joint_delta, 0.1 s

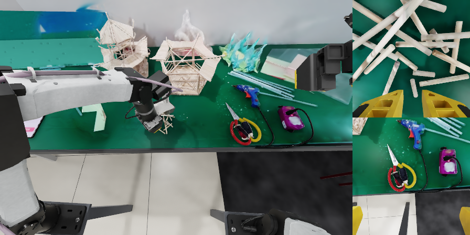R joints -13 77 98 -85 -5 -11, 271 -356 316, 45 -2 -89, -1 -100 2, 94. L joints -40 124 91 -55 0 7, 315 43 20, 3 -1 -100, -73 -68 -1, 17. Camera 60 -78 528, 50 5 -86, 5 -100 -3

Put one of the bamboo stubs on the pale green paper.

L500504478508502491499
